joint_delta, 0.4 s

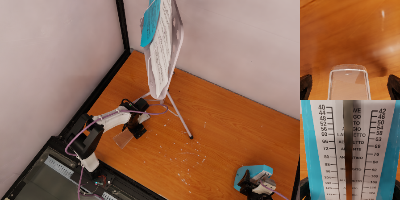R joints -20 66 15 30 -20 -6, 329 -356 113, 93 5 -36, 4 -100 -3, 73. L joints -11 99 58 -48 0 7, 283 247 21, 2 0 -100, -31 -95 0, 88. Camera 14 -5 1056, 40 22 -89, 49 -87 0

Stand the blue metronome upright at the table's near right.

R488712433913499529459 L504499485515502508501
